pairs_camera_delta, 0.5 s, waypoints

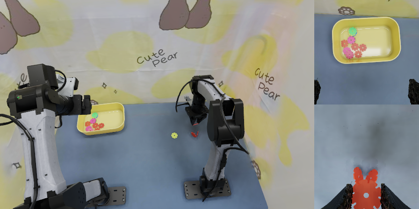R 195 91 863, 2 75 66, 96 -19 19, 31. L -300 10 632, -3 8 100, 100 -7 3, 94. Camera 841, 0 -56 -83

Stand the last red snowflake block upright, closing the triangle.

R: position x=+4 y=+7 z=+1 rotation rx=-7.1 ry=+10.3 rz=-1.9 grip=-4 | L: position x=+0 y=+0 z=+0
